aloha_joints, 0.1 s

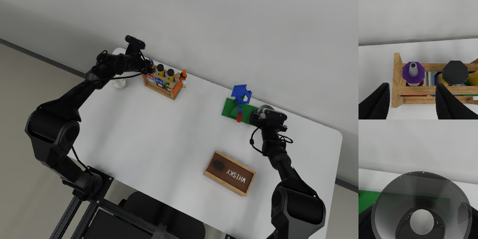R joints 7 126 -71 -8 -17 5, 548 -226 68, 82 15 -56, 18 -98 0, 73. L joints 2 104 -81 -9 30 13, 497 311 189, 64 -5 -77, -8 -100 0, 41. Camera 109 -19 869, 31 14 -94, 42 -91 0
[0.038, 1.822, -1.412, -0.152, 0.529, 0.230, 0.41, 0.126, 2.192, -1.236, -0.136, -0.290, 0.093, 0.73]

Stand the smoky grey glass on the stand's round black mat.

[0.038, 1.822, -1.412, -0.152, 0.529, 0.230, 0.40, 0.124, 2.201, -1.241, -0.148, -0.336, 0.101, 0.33]
